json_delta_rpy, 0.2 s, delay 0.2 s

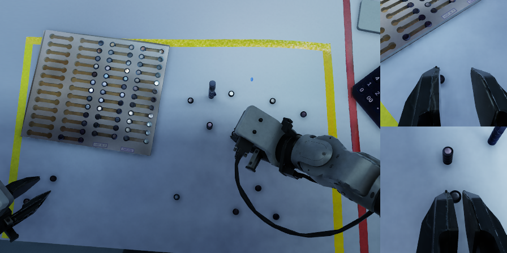R 268 -63 31, 31 64 -70, 90 -45 -1, 10. L 166 264 56, 56 -58 -59, -71 -70 1, 25. Camera 155 -1 689, 19 3 -98, 3 -100 -3

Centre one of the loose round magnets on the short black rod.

{"right": {"position": {"x": 0.0, "y": 2.5, "z": -0.3}, "grip": 0.00}, "left": {"position": {"x": -5.1, "y": 7.2, "z": -3.1}, "rotation": {"roll": 0.4, "pitch": 0.7, "yaw": 0.6}}}
